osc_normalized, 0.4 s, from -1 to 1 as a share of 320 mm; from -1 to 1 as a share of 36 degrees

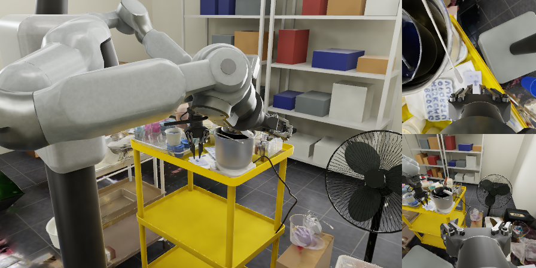R 297 -447 274, 76 31 -57, 40 -92 3, 89. L 454 2 26, 0 0 -100, -92 39 0, 21. Camera -266 -900 536, 60 73 -34, 77 -63 0

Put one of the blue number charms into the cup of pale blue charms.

[0.000, 0.000, 0.000, 0.000, 0.000, 0.000, -1.00, 0.000, -0.002, -0.015, 0.000, 0.000, 0.000, 0.54]
